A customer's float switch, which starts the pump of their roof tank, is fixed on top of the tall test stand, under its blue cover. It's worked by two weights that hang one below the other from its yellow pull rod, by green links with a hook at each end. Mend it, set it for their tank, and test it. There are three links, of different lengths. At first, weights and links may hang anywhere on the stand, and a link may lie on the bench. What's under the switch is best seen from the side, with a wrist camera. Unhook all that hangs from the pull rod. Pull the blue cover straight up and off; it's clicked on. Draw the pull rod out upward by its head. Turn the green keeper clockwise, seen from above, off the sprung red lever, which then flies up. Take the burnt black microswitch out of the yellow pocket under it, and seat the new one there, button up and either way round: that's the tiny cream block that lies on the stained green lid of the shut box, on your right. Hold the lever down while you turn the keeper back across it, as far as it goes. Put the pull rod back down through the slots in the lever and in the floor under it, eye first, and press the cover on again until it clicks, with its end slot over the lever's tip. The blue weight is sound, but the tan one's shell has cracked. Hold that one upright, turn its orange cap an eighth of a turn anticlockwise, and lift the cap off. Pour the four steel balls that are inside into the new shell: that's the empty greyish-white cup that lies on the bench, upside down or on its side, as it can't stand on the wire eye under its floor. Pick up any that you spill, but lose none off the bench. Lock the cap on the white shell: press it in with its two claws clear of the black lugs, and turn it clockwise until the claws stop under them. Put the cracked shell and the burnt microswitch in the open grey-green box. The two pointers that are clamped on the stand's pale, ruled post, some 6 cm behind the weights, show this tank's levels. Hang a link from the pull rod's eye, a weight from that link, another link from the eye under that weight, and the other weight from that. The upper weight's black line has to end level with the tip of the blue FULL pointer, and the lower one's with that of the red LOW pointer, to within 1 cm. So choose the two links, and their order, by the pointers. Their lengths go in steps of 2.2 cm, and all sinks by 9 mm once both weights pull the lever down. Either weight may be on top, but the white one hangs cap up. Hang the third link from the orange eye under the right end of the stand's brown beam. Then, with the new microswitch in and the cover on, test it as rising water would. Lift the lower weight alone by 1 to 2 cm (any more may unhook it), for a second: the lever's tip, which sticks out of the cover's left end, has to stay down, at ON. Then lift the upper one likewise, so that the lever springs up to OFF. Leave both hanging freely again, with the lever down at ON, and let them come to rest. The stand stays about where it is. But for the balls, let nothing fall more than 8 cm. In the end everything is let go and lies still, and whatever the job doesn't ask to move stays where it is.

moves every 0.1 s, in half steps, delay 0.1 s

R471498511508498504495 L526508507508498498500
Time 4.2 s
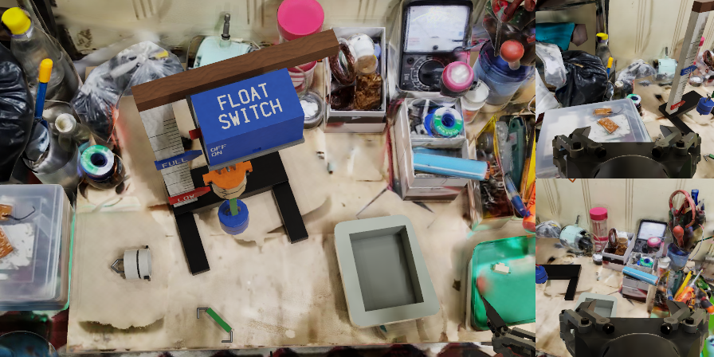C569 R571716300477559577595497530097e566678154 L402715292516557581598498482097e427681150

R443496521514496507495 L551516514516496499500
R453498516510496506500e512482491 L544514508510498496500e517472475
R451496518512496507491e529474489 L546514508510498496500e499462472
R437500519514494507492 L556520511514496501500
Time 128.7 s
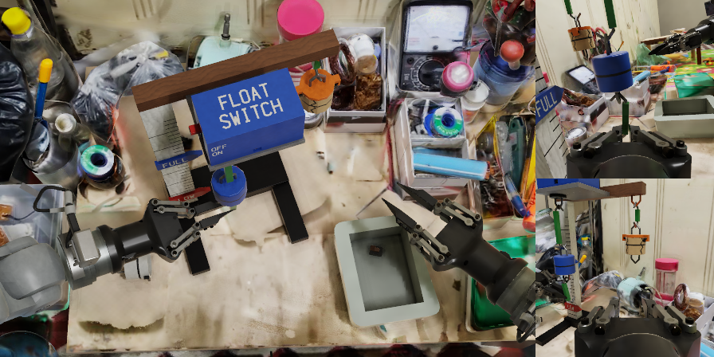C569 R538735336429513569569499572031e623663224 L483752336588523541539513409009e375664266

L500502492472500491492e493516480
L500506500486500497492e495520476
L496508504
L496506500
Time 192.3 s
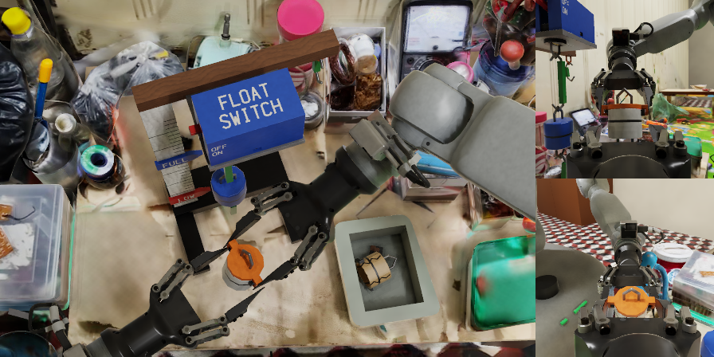C569 R487721304425541448442498582064e601653283 L489727307582498558558500418067e388693188

R495538522500532498490 L449500466
R504530508498522498490 L461502474
R504526508500522500490 L465500482498492502500
R497536524502534500490 L453498482498484502500
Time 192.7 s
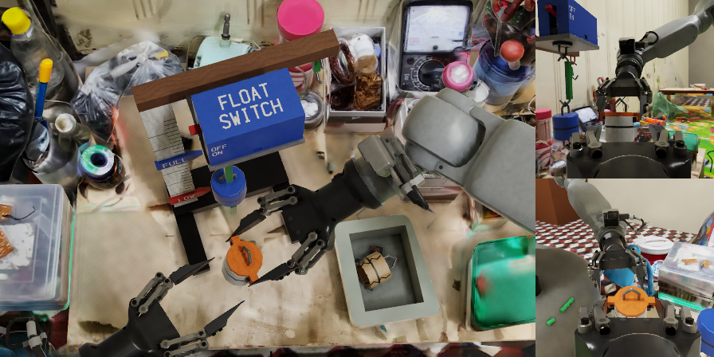C569 R485727309417542464459497591064e604654278 L481726302580498560560500420067e386688183

R503548518498538498490 L449504488494474502500
R503546518498536498490 L452502502494466502500e533482429
R501544518500536498490 L456502502494464502500e549488426
R499544518500538500490e522528453 L454502504494464502500
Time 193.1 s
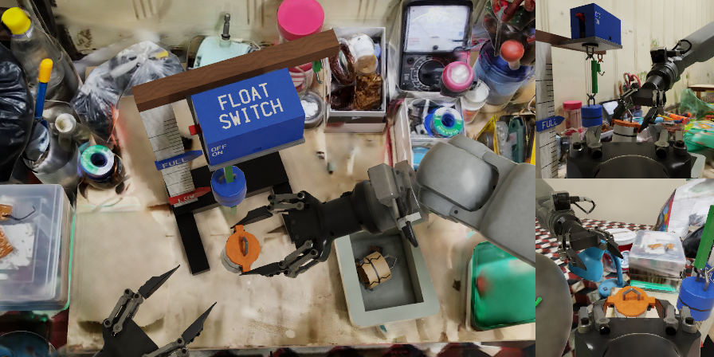C569 R485737315410543489487497599064e609657271 L471728301564502577577499436067e389683171

R499546516500538500490e518532455 L456502506494464502500
R499540522500538500490 L456502504496464502500
R497536524500538500490 L456502504496464502500
R497540520500538500490 L454502504494462502500
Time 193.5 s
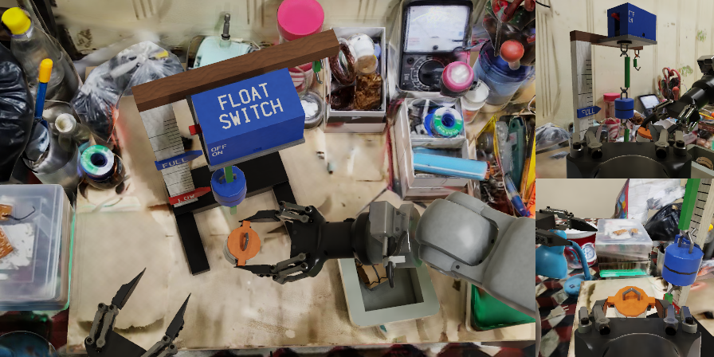C569 R485747321412544516516496599064e611663264 L461729302541506591591498459067e400681160

R495542518500536500490 L454502504494462502500
R495542520500536500490 L456502504494464502500
R491540522500538500490e485548475 L454504504494464502500
R489540520500538500490e479556473 L454502504494464502500
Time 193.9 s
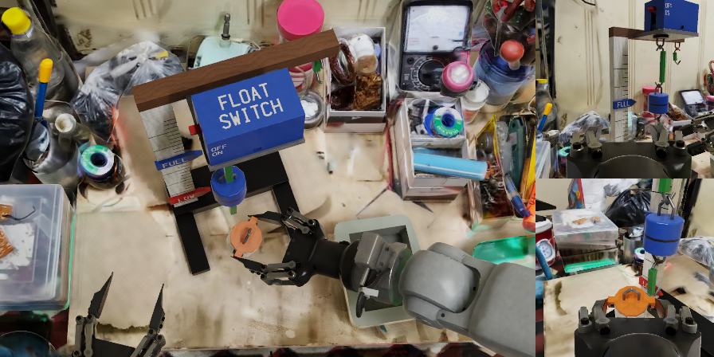C569 R486757326421545540543495590064e610670259 L451730304514510598599499486067e412681153

R487538521502536502490 L476502501496480500500
R487536523502536502490 Le469502513
R481536527500536502490 Le449502518
R469530531500532500490 L506498502
